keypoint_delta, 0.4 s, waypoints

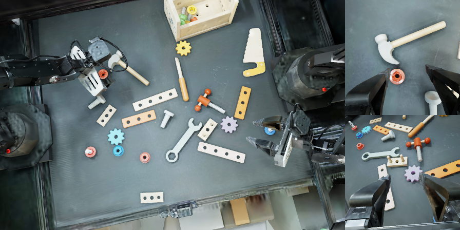R 224 757 101, -83 46 32, 46 26 85, 48. L -221 803 296, 42 86 30, 56 3 -83, 59. Camera 862, -1 98 19, 100 1 0

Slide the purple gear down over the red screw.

R439522536508501406462497446 L500500500
